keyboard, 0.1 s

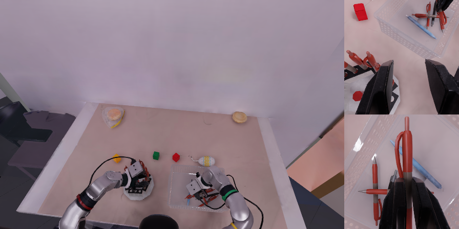R 126 902 335, -31 95 -9, -49 -8 87, 8. L -109 799 347, 72 63 28, 46 -14 -87, 36. Camera 991, 1 73 69, 100 -1 0

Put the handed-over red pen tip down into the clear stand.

R> a9 r8 w1 e3 j3 x8 L> d4 r1 l3
